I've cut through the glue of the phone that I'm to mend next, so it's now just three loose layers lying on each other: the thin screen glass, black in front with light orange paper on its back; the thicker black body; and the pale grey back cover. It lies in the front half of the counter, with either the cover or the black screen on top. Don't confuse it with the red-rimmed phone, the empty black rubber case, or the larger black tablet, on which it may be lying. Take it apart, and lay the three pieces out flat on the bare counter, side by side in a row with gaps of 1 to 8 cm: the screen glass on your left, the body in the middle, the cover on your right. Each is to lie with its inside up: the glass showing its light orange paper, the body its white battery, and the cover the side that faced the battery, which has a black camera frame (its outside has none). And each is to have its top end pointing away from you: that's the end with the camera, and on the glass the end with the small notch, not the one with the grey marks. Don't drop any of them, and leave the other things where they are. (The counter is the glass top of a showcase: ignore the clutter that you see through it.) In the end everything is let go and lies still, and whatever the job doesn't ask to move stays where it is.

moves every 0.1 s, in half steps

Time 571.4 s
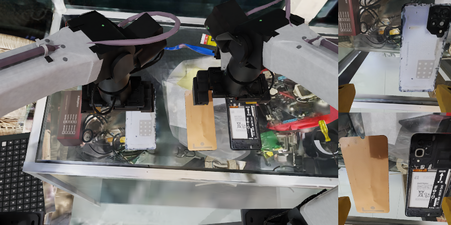C570 R541662314501600499600499505093 L485660308502600502600498504081

R445518490494510496500 L422456515513506502500
R430518489495508498500 L407448518515504501500
R450520490494508496500 L426450520515504501500
R449520488492510496500 L428452519516504503500
R443520488492508496500 L419456516514506504500
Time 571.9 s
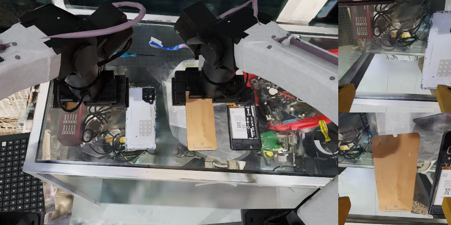C570 R529661313501600499600499504093 L473656309503600506600497504081

R428520487494508496500 L402452516514504504500
R452520490494508496500 L427456515516504503500
R452522490494508496500 L431458514516506503500
R445522490494508496500 L421460511515506505500
R428522487494506496500 L403454513515504505500
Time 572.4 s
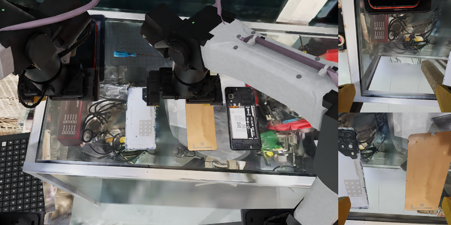C570 R516661312500600499600500504093 L458651311503599510600497505081

R426524484494508496500 L400448512517504505500
R427524486494508496500 L402450511517506505500
R432524488494508496500 L407456507515508505500
R454526491494508494500 L432464505511508507500
R465528491495508493500 L445462507513510506500
